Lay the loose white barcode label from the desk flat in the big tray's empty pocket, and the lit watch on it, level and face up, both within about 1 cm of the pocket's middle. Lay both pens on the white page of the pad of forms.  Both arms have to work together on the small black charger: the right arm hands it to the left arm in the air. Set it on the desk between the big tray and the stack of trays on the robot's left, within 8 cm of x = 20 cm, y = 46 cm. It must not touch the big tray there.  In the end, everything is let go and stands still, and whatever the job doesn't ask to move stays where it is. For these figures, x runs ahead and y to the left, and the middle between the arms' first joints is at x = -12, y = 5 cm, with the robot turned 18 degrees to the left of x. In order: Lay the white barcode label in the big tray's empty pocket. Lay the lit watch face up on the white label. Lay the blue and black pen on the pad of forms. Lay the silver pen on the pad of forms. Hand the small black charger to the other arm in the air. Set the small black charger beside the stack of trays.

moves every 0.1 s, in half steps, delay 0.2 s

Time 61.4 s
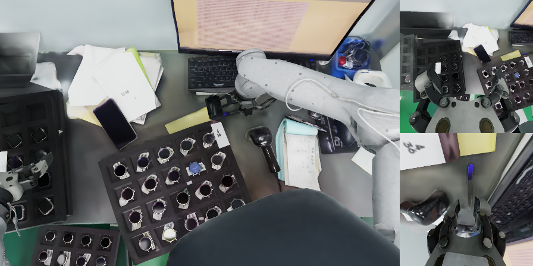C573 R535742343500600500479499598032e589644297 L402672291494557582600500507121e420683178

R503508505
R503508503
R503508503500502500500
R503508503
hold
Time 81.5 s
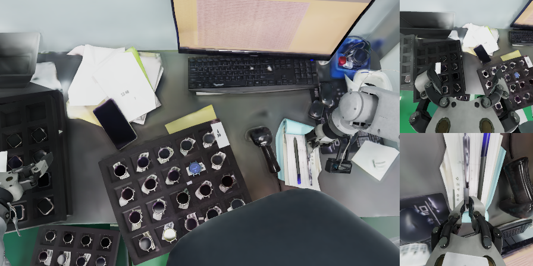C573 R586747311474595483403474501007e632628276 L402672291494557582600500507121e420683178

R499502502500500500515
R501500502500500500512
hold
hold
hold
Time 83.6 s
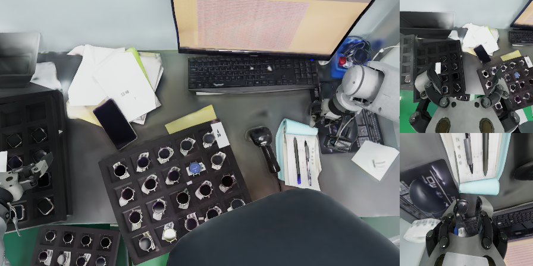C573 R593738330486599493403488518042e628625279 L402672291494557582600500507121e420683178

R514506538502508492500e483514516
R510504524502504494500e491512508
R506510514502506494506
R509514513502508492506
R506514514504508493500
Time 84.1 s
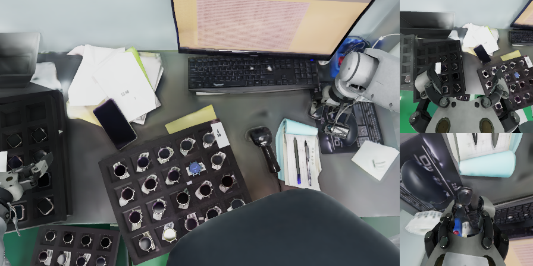C573 R597739340493600497403494525049e623627284 L402672291494557582600500507121e420683178

R505512512504506495500
R503510509501506496500
R506508508501506496500
R503508509502504494500
R503508509502504494500
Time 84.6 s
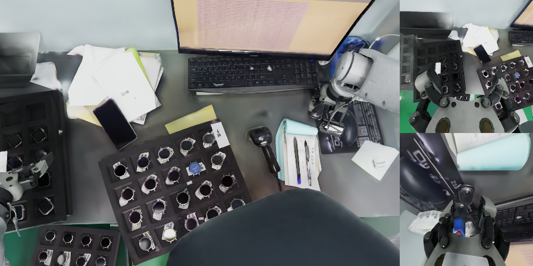C573 R598742343497600499405497531054e621629286 L402672291494557582600500507121e420683178

R502506507
R503504503
hold
hold
hold
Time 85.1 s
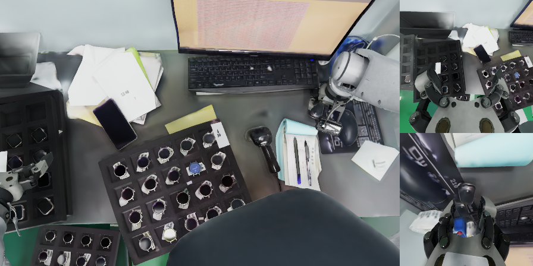C573 R598744344499600499406500533054e619630287 L402672291494557582600500507121e420683178

R501512502502506499500
R502520501502510499500
R501524496498510499500
R501518498498506499500
R502514499
R502512499
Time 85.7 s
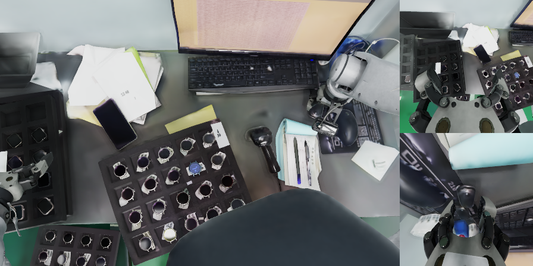C573 R598747345500600500408500539054e618632288 L402672291494557582600500507121e420683178

R500512500
R500512500
R500512500
R502510501
R500506500500500500473
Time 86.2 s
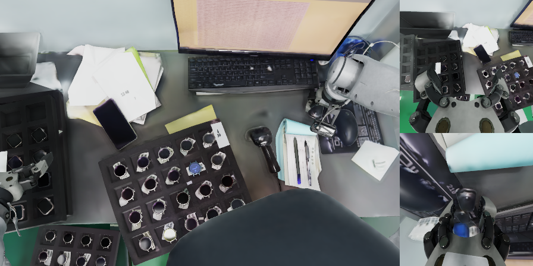C573 R598750345500600500408500539054e617634288 L402672291494557582600500507121e420683178

R500502500500500500473
R500500500500500500483
R500500500500500500489
R500500500500500500489
R500500500500500500489
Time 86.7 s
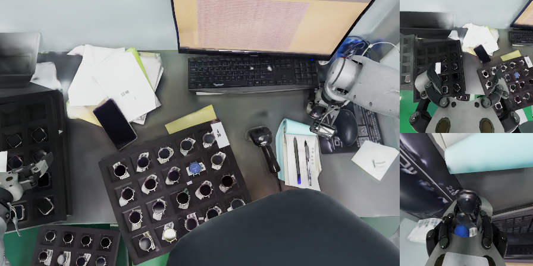C573 R598751345500600500408500539038e617634288 L402672291494557582600500507121e420683178

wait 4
R500470500501500502490
R500440500
R501444502501500504490 Le479478479
R498444501500494515490 Le473472473
R495436496499488525490 L499506498
R499448502501492519490
R483456495500492521490
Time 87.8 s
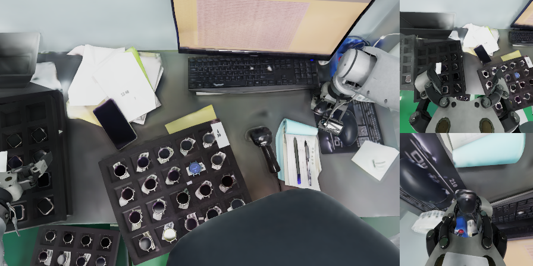C573 R597739344492600499407493535038e622628285 L402671291494557582600500507121e417680175

R458454486498488527490 Le478472477
R470466489501492519490 Le474468474
R464472489502494515490e518504482 L520510502502508499500
R447472482499492518490 L544512507510516495500
R435468479498490520490 L553514510511518491500
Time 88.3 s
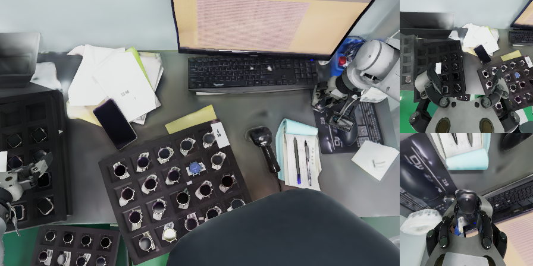C573 R591728343475597498407476527038e628626280 L402672291495556582600500506121e415678173

R436470477500490521490 L556514508513518491491
R433470478499490523490 L560514509513520491491
R437474479498490520490 L560518509512520489494
R437474479500490521490 L560516509514520489495
R435474474499488523490 L560518509514520489495
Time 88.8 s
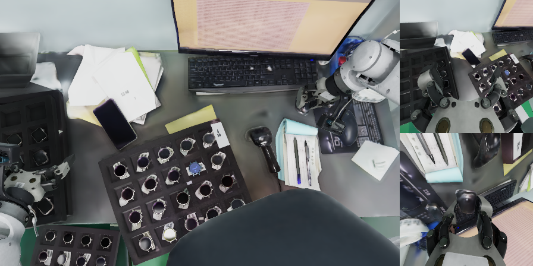C573 R575721338458590495411459519038e631626277 L416675294513547587599495488113e421683170

R438476475498488522490 L558518509511518491500
R438478475498490522490 L556518508511518491495
R436476477499488523490e499516502 L560516509514520489495
R438476477500488521490e499516504 L556518508512520489500
R438478475498490520490 L556518508512520489495
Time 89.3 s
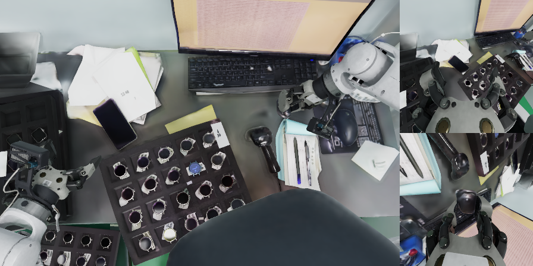C573 R559714332441580489419442511038e630627278 L432679296533534588594491468106e427686169

R437478475498488522490 L555516510512520489495
R436476477498488520490 L553514510512518489500
R438478475498488520490 L553514510514518489495
R435476474499488523490 L556514508514520489495
R438478475498488520490 L552514509512518489500
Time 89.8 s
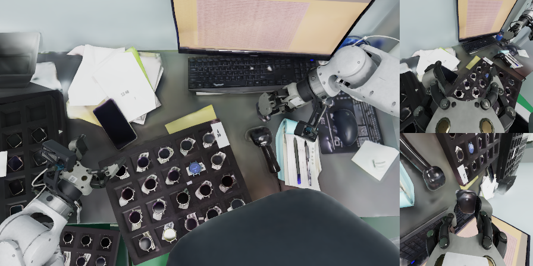C573 R542708327428567482432427504038e628629280 L447683299551521583586489450099e431690172

R438478477498488520490 L551512511512518489494
R436476477500488521490e481520515 L553514510512520489495e482494518
R438478475498488520490e481522515 L552512509512518489500e472490517
R437478475498488522490 L550518507511518493495
R436478477500488521490 L553516510511520491495
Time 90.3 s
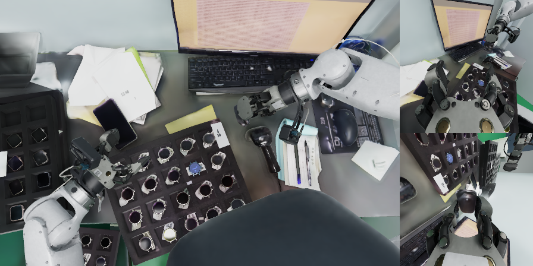C573 R526701322418552474447415498038e623632284 L463687301568507573574490433091e434692178

R438478477501488519490 L548510512512518489500e492500535
R438476477498488520490 L546506514512518489494e475490536
R438478477498488522490 L547508512511518491495
R442482478499490518490 L540506514509516490500
R463490485499494510490 L521504508506510493500e462478528
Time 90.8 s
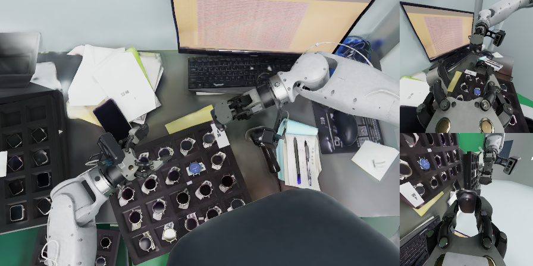C573 R510694316413534466466406494038e616636289 L478690304580494559559495419084e433692188

R470490487499494510490e486520506 L512502508505508497495e467480526
R471488491499494510490e484522506 L512500510505508497495
R472490488499494510490 L512498510504506495500
R476490491500496508490 L506498508504504495500
R481494492500496506490 L503498505504504495500e474480517
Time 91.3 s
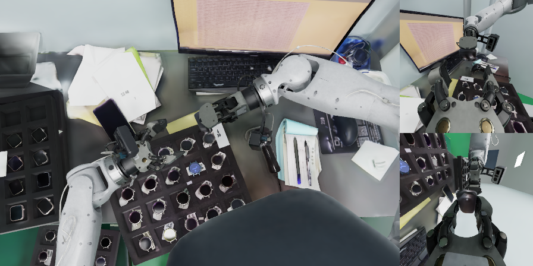C573 R501691313412524460477403493038e610640292 L487690307586488549549498413079e429690197

R485494494500496506490 L499498504e471478514
R487496494 L493504504501500498500
R489496495499498504490 L491502502501500496500
R489494495 L493500504501500496500e476480512
R491496495499498502490 L494498505e469474514
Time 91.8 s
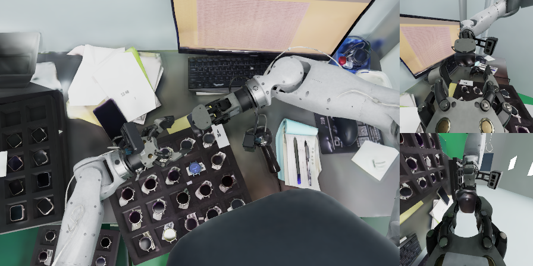C573 R496689312411520458482402492038e607642293 L491689308588485544545500410079e426687203

R490494497501498504490 L491502503501500498500
R492496498 L487502500
R499500498 L483502501
L483500501e487492496
L483500501
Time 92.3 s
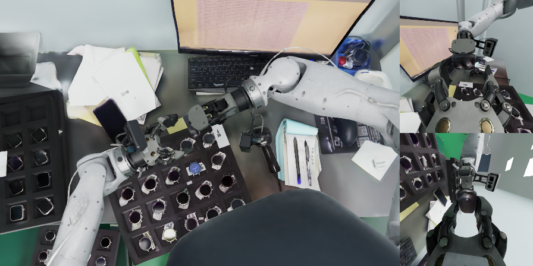C573 R494688311411517457485402492038e606642293 L493689309589484542542501409079e424684206

L481502501
L487502500
L492502500
L496500499
L498500499
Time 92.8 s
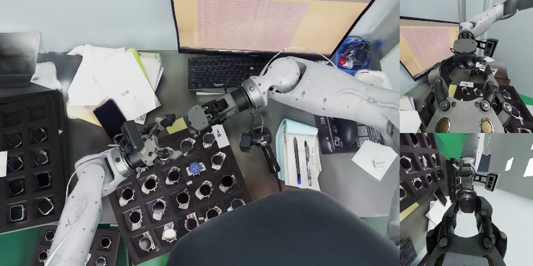C573 R494688311411517457485402492038e606643293 L491689309589483543543500410079e423684206

hold
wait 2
L513498506
L522496511
L526492512
L514494508e482480518
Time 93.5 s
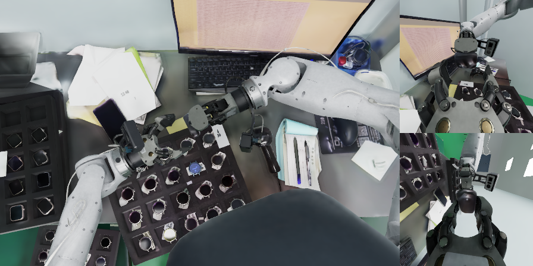C573 R494688311411517457485402492038e606643293 L492689309588483543544500410079e423683206

L513496506e477474520
L512502503
L513498506
L512496508
L512496508e491486516
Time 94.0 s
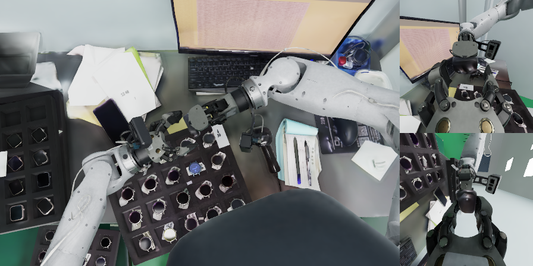C573 R494688311411517457485402492038e606643293 L496688311588483543544500410079e421681209

L512496508e489482517
L508500502
L504500501500500500463
L499500502500500500463
L499498502500500500476
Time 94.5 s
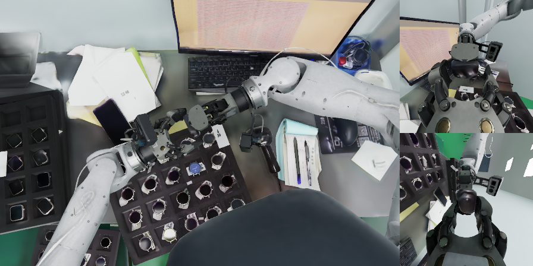C573 R494688311411517457485402492038e606643293 L498688312588483543544500410072e420679212

L502498501500500500486
L502498501500500500486
L500498500500500500486
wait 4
R498500499500500500527
R498500499500500500527
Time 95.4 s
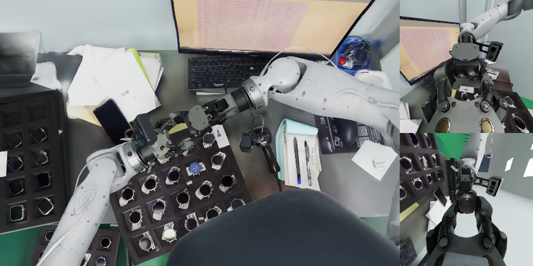C573 R495688311411517457485402492038e606643293 L498688312588483543544500410056e420679212

R500500500500500500519
hold
hold
hold
hold
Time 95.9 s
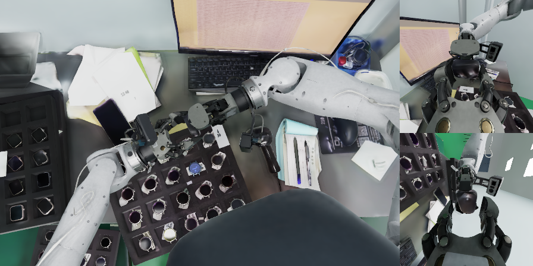C573 R495688311411517457485402492063e606642293 L498688312588483543544500410056e420679211

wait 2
R518496510 L474508488
R535494517 L447514476
R534494520 L452518479
R543492525 L455522482494500515490
R557488532 L448526478490502528490e448450485
R547490531 L456514485494502521490e454450493
R546490528 L461518484494504521490
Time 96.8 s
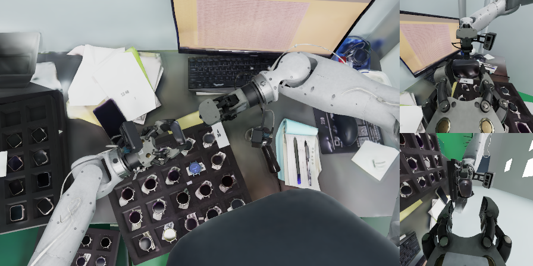C573 R503687314412517456485401492063e609642292 L488691308590490543544500410056e415675207

R558488530 L456528479488504526490
R548490529 L458520486492500521490
R521496515 L459520484493502523490
R505498504 L451530477489504530490e467448490
L462516489492502521490e474454496
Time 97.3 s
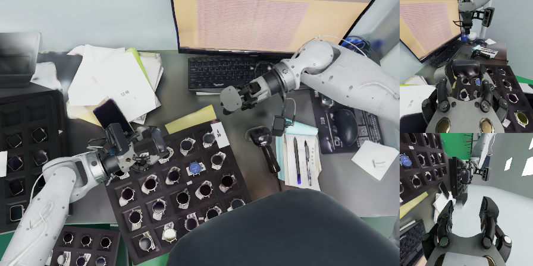C573 R514685320411517457485401492063e613641290 L476697304590511542542502409056e405665204

L462518487492502521490
L451528477490504528490
L460518486494500521490
L462516487492500521490
L451528477488504528490e484458497
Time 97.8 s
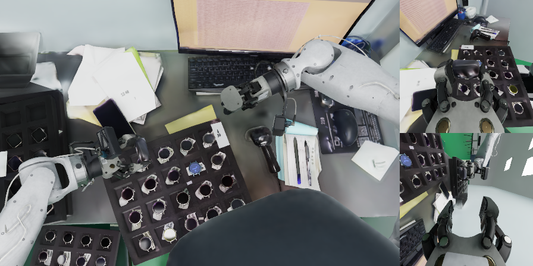C573 R514685320411517457485401492063e613641290 L464702300586535538539504408056e400655202

L460516488494502519490e487462502
L462518487494502521490
L448530478487502530490
L462516487492502519490
L464514487494502519490
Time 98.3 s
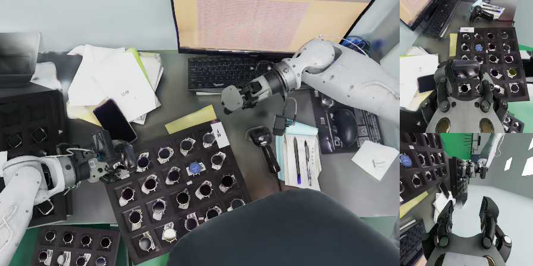C573 R514684321411517457485401492063e614641290 L454708295577555533537504407056e397648201

L447530480489502530490e493470502
L462518487492502519490e494470505
L462516487492502519490
L444528479487502530490
L460518486492502521490
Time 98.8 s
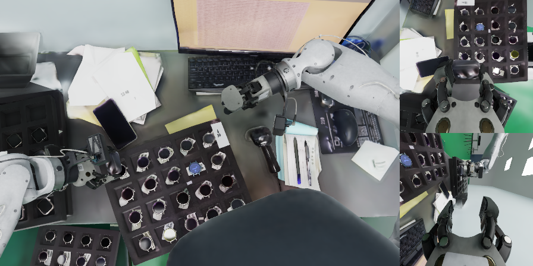C573 R514684321411517457485401492063e614641290 L443713292565571527534504406056e396642200

L462516487494502519490
L446528478490502528490
L461518484492502521490
L465518485492502519490
L447528480488502528490
